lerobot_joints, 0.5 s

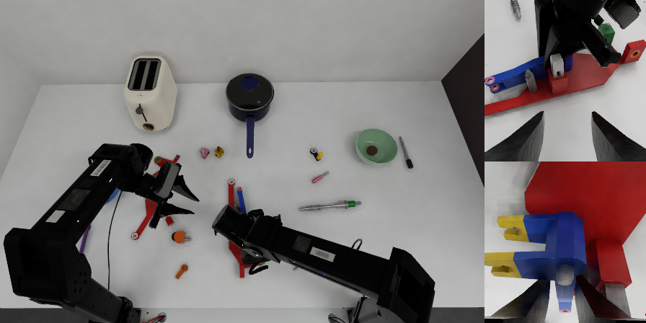R joints 60 99 68 -37 26 -135, 261 -2 44, 50 8 -86, -17 99 0, 19. L joints -6 101 75 -77 55 107, 266 133 122, -23 -80 -55, -96 26 2, 33. Camera 56 -1 805, 44 1 -90, 0 -100 -1
{"right_j1.pos": 59.7, "right_j2.pos": 99.3, "right_j3.pos": 68.2, "right_j4.pos": -36.5, "right_j5.pos": 26.2, "right_j6.pos": -134.7, "right_grip.pos": 22, "left_j1.pos": -5.9, "left_j2.pos": 101.3, "left_j3.pos": 74.7, "left_j4.pos": -76.7, "left_j5.pos": 55.2, "left_j6.pos": 106.6, "left_grip.pos": 37}

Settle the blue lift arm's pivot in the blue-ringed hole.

{"right_j1.pos": 61.3, "right_j2.pos": 96.1, "right_j3.pos": 71.4, "right_j4.pos": -44.9, "right_j5.pos": 25.2, "right_j6.pos": -131.8, "right_grip.pos": 21, "left_j1.pos": -3.0, "left_j2.pos": 102.2, "left_j3.pos": 77.0, "left_j4.pos": -77.1, "left_j5.pos": 50.8, "left_j6.pos": 96.4, "left_grip.pos": 39}
